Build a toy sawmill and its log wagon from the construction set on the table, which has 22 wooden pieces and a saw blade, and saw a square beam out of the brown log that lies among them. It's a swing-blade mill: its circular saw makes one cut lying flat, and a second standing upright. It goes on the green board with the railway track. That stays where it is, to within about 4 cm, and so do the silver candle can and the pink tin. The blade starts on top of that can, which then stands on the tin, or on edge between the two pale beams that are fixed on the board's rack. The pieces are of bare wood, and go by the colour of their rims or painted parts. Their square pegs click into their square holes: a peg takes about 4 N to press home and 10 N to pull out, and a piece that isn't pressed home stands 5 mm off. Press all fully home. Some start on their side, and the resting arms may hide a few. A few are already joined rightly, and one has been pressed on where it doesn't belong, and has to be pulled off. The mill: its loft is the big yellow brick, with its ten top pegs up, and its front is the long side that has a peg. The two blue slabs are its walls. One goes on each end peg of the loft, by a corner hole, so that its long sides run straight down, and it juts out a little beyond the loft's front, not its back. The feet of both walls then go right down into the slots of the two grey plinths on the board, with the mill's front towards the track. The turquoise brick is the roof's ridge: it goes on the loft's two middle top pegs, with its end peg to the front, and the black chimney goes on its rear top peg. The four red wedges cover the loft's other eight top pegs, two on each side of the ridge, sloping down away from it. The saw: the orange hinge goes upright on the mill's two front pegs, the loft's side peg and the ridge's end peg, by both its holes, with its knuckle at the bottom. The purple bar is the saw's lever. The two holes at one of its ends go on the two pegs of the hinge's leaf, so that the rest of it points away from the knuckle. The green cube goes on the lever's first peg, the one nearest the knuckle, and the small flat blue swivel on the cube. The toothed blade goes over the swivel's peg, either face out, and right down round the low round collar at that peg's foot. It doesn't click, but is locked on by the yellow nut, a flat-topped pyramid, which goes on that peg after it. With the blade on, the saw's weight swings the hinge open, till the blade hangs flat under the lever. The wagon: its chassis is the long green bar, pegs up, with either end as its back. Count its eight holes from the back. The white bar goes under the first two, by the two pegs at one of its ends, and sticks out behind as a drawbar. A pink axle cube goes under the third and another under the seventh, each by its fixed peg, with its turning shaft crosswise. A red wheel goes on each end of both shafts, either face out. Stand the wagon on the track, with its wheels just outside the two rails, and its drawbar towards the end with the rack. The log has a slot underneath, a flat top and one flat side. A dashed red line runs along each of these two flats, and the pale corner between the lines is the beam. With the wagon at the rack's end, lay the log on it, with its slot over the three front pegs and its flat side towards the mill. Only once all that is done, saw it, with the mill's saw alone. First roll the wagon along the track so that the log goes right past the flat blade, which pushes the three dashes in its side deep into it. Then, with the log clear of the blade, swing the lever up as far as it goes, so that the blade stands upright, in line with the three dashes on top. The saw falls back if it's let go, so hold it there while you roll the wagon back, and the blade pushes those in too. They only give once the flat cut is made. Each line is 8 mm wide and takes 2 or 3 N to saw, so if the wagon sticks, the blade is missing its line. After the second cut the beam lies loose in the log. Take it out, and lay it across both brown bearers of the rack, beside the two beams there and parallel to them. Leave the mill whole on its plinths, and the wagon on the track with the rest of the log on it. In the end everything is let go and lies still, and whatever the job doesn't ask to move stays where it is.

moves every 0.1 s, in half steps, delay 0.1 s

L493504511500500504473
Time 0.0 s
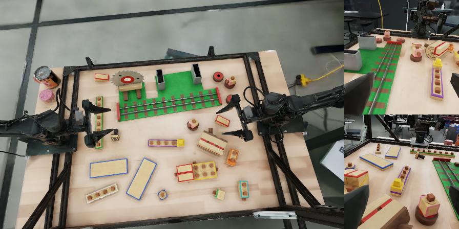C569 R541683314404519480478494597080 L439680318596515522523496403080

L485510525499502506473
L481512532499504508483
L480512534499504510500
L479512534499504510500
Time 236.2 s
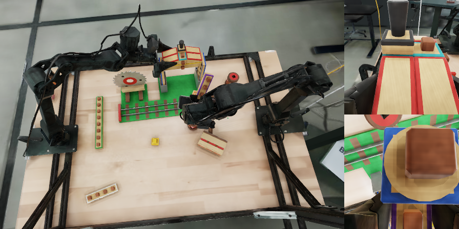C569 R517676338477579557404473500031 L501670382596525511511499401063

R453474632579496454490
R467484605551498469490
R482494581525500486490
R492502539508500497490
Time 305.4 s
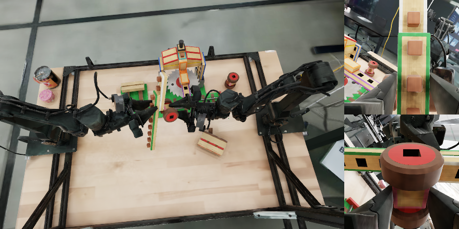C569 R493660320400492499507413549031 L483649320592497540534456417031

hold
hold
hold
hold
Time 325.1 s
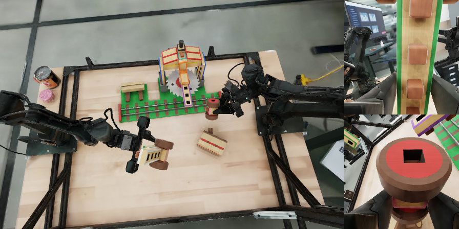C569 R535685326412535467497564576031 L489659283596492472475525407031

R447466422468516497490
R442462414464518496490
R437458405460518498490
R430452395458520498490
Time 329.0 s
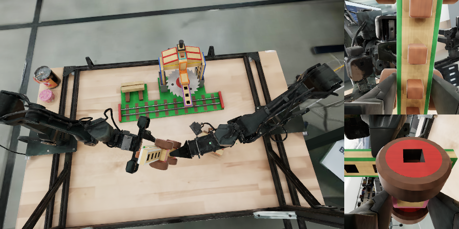C569 R495667282405521478516596522031 L489659283596492472475525407031

R493500505 L500498500500502498490
R493500505
R493500507 L502498500
R491500505
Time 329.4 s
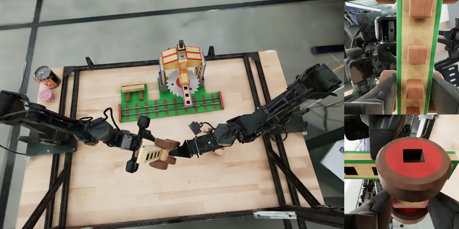C569 R494666283405520478516596522031 L489659284596491472475525407031

R493500505
R496500504
R497500506
R497500506 L500496500
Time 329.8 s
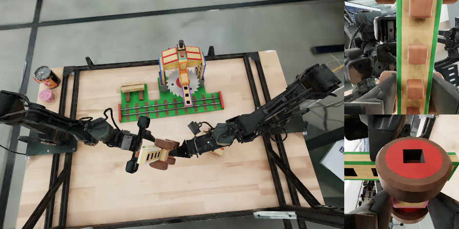C569 R493666282405521477516596522031 L489659283595491472475525407031

R498500504
R498500504
R497500506
R497500506
R497500506
R497500506
R497500506
R498500504
R497500506
R497498506
R498500504
R500500500 L500500500
R502500496500500500490 L500502502
R502500496
hold
R500502500500500500514
R500502500502500500513
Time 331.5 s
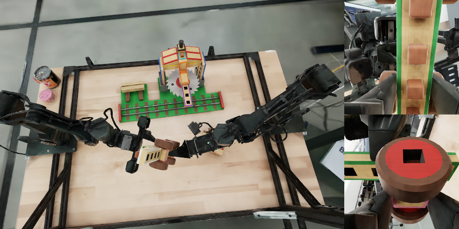C569 R493667282405521478516596522031 L489659283595491471474525407031

R502502500502500500511
hold
hold
hold
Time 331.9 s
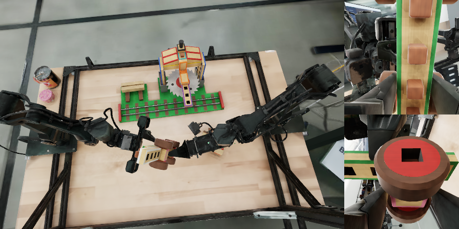C569 R493667282405521478516596523042 L489659283595491471474525407031

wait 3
R518496504
R535492508
R555492514
R567492515
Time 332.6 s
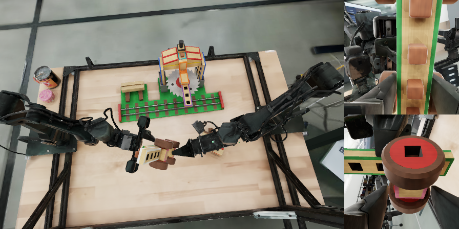C569 R498665283405520478515596523042 L489659283595491471474525407031

R563492514
R555492514
R529496507 L500514516482488514490
R510502503 L501528534465476529490
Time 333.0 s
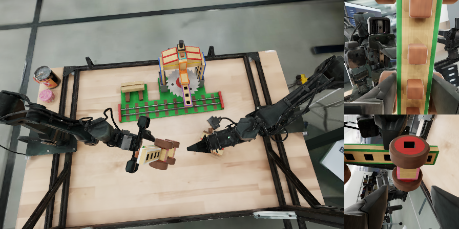C569 R509663286405520478515596523042 L489659284596492472475524406031

R508508501518488500537 L493544554452462537490
R514516505540476504537 L484548563448454539490
R524524504563458512525 L476548562446448533490
R533530507575450518506 L474546564447446527490
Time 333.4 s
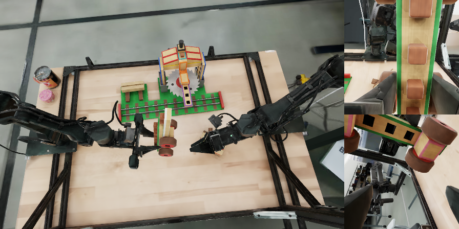C569 R512665287407523471510591540076 L487668294599511499500490400031

R538536506576444522500 L478542558447446523490
R538538504576440524500 L482540555443446522490
R532542505574440522500 L487536547442446518490
R528544505577440518500 L491534545442446516490
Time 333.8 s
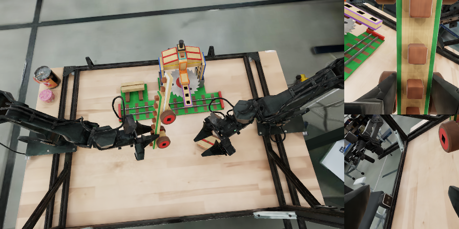C569 R519671288420531449474559577079 L483676305590533528540460418031

R521548506577440516500 L490528543447442511490
R518550506577440514500 L486522543449440507490
R514552505577442512500 L479514546454434501490
R511552507577444512500 L479510548456432498490
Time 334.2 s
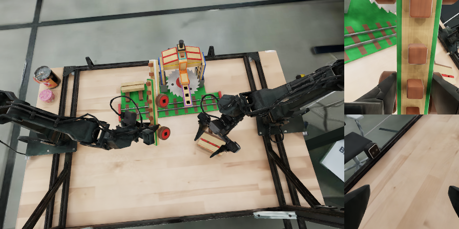C569 R523681289440554440436513576079 L480681314571552546570441460031

R519544510565436513500 L479514550456432498490
R527530511551426511500 L481518548454434499490
R533518509538420506500 L485526549452434501490
R537516510532416505500 L489528549450436501490
